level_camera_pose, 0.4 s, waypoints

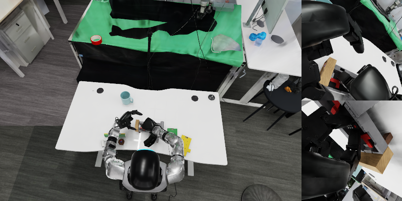R 3 1211 485, 10 95 29, -93 -1 36, 11, tips -8 75 129, -6 96 127, -48 45 63. L -64 1105 486, 83 52 -18, -35 25 -90, 90, tips 0 -32 132, -3 -139 131, -40 -46 63. Camera 1255, 1 86 51, 100 -2 0
R501803371510595529407499536011t500500500i500500500m500500500 L484776371583552482465525410090t500500500i500500500m500500500

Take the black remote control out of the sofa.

R500802371509595529406498535000 L484776371583552482465525410095t500499500
